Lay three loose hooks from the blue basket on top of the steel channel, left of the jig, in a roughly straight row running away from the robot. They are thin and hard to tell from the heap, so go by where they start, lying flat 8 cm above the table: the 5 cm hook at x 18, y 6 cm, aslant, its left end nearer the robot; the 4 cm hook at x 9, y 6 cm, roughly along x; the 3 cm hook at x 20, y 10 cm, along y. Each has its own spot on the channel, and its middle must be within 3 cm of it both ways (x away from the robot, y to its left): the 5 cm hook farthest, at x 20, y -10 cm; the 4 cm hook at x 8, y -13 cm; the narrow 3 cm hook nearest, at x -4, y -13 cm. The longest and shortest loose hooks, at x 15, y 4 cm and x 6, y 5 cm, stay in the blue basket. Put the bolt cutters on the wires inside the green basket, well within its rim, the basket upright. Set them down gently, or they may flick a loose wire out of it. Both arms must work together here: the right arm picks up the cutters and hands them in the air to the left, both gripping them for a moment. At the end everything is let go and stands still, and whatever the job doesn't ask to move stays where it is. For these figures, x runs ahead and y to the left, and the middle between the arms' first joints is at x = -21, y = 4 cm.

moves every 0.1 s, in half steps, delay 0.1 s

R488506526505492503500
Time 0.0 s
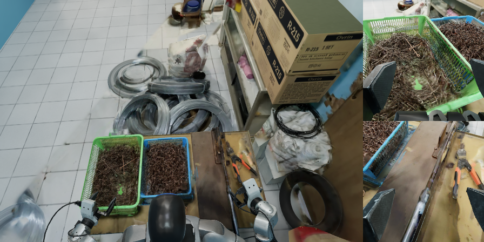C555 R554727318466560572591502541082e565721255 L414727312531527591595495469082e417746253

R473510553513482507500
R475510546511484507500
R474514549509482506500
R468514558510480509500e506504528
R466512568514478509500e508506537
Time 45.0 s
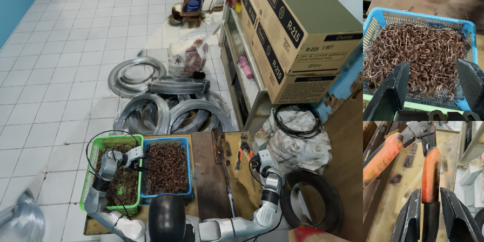C555 R582745356479565573597503524020e568710284 L458723345576564512518497402050e412709299

R505478507507500497490 L505482503507502497500
R505482503 L506482501507502497500
R508486502 L506482501507502497500
R508486502 L506482501507502497500
R507484504 L506482501506502499500
R507484504 L506482501506502499500
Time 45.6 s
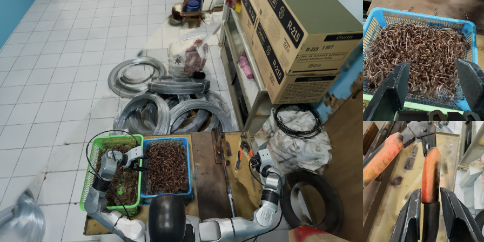C555 R582744356479564574597503525020e568710284 L458723345576564512518497402050e412709299

R505484503 L504484501
R506486501 L504488501
R505486503 L504488501
R505482505505500497490 L504486501
R505480505505500497490 L504486501
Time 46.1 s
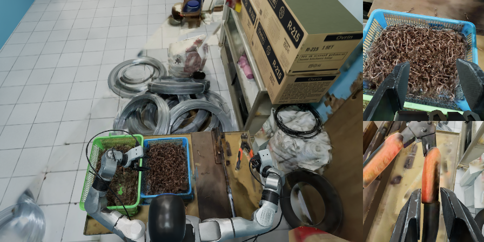C555 R582744356479564574597503524020e568710284 L459722345576564512518498402050e412708299

R507484504505502497490 L504488501
R508488502 L504488501
R507486504505502495490 L504488501
R505480505507500497490 L504488501
R503478507507498497490 L504488501
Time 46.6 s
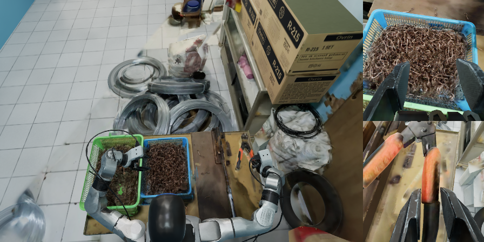C555 R582744356480565573597503524020e568710284 L459722345576564512518498402050e412708299

R505478505507500497490 L504488501
R505482503505500495490 L504488501
R508484502 L504490501
R505480505507500497490 L504490501
R505478507507500497490 L502490500
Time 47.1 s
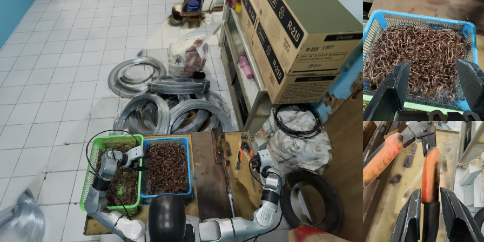C555 R582745356480565573597503524020e568710284 L459722345576564512518498402050e412708299

R505478507507500497490 L502490500
R505480507507500497490 L504490501
R505484503 L502490500
R505486503 L502490500
R488482506507492497490 L502490500
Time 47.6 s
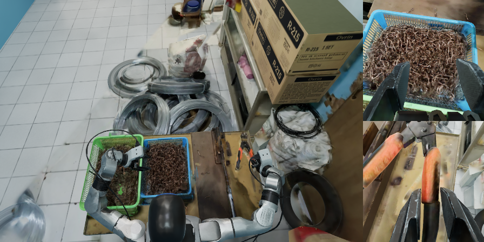C555 R582744356479565574597503524020e568710284 L459722345576564512518498402050e412708299

R471474510510482500490 L502490500
R443470514514468501490 L502490500
R426466518516462502490 L502492500
R443474514512470501490 L502496500
R442476511511474498490
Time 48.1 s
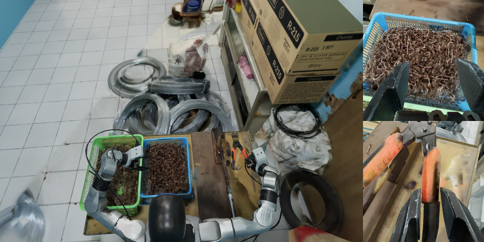C555 R572742358465561571591504541020e568710284 L459721345576563513517499401050e412708299

R437482508509472498490
R433482507509472498490
R428478510511472498490
R424484509507472497490
R418484510507470497490
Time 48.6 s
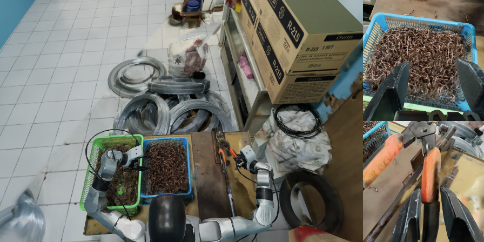C555 R557740359451558565581502559020e568711286 L459721345576563513517499401050e412708299

R448488504504482499490
R448494502503482497490
R437492504505478497490
R421488506507472497490
R450492503505482497490
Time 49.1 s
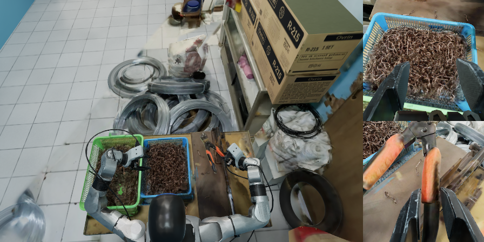C555 R542738360440557556569500573020e567713289 L459721345576563513517499401050e412708299

R451494499503482497490
R439492498503478497490
R422488499505472497490
R422490492505470495490
R424494491504470493490
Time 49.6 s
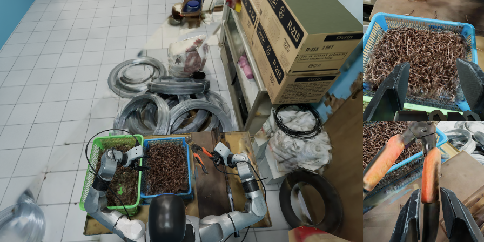C555 R527738359432558545554499584020e565715295 L459721345576563513517499401050e412708299

R427494489505472495490e481516537
R427494487506472493490e479516538
R427492485506470493490
R433482489508472494490
R431492486504472493490
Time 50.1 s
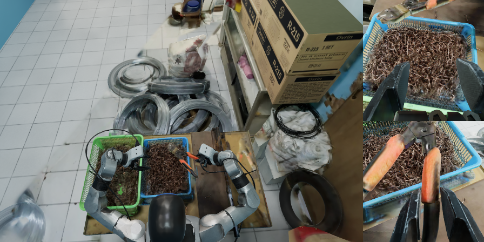C555 R509737356425560529533496594020e560717303 L459721345576563513517499401050e412708299

R428496483504472493490
R431494486506472493490
R432496484506472493490
R429496486506472493490
R433494487503474495490
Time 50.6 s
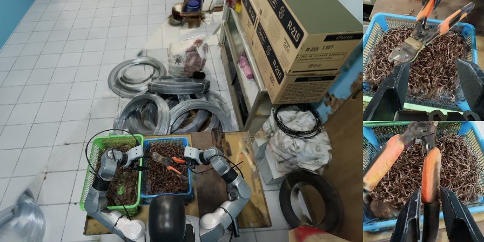C555 R493737351424564512510494599020e553717312 L459721345576563513517499401050e412708299

R437494490505474495490
R443494491505476495490
R446492494505480497490
R456490496505482497490
R469492499504488499490
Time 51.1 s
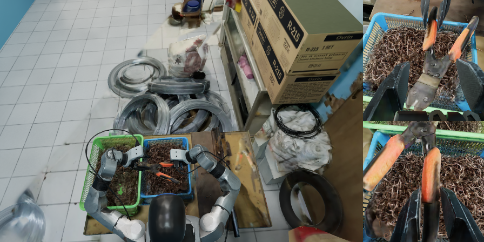C555 R480737348426567498491494599020e544716319 L459721345576563513517499401050e412708299

R475492500506490499490
R477490501506492499490
R476486499506490501490
R480486499506492501490
R482488500504492501490
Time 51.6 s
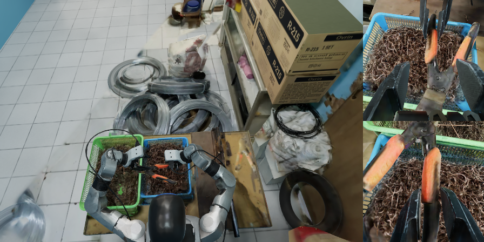C555 R475738347427568493484494599020e540716321 L459721345576563513517499401050e412708299

R481488502506494501490
R479488501506494501490
R482488500506494501490
R485486501506494501490
R493488503504496501490
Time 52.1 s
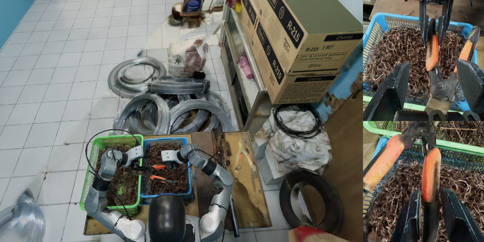C555 R472738346428569490480493598020e537715322 L459721345576563513517499401050e412708299

R495488505
R493488503
R493486503505498503490
R493486503505498503490
R493486503505498503490
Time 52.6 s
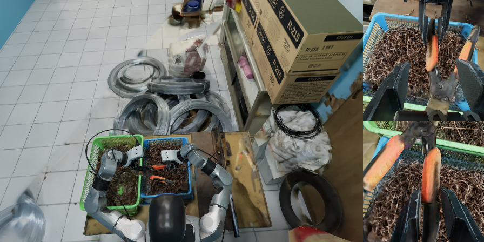C555 R472738346428569489480494598020e537715322 L459721345576563513517499401050e412708299

R493486503505498503490
R493486503505498503490
R493486503505498503490
R493486503505498503490
R493486503505498503490
R495488503
R498490502
R498494502
R498496500
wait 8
